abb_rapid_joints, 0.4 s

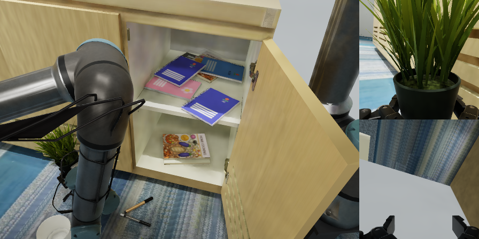R joints 15 -99 91 -91 -64 -71, 364 -852 870, 47 -2 -88, 2 100 -1, 88. L joints 10 -14 119 -130 -30 14, 401 309 191, 77 60 -21, 63 -76 15, 80. Camera -326 -4 1006, 77 -13 -63, -11 -99 6
T_ROB_R: MoveAbsJ [15.4,-99.1,90.8,-91.3,-63.7,-71.0], vmax, fine, tool0;
T_ROB_R: g_MoveTo 87.6;
T_ROB_L: MoveAbsJ [10.0,-14.3,118.7,-129.7,-30.1,13.7], vmax, fine, tool0;
T_ROB_L: g_MoveTo 79.6;

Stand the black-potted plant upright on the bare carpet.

T_ROB_L: MoveAbsJ [21.2,1.0,103.9,-125.0,-30.2,17.4], vmax, fine, tool0;
T_ROB_L: g_MoveTo 39.1;
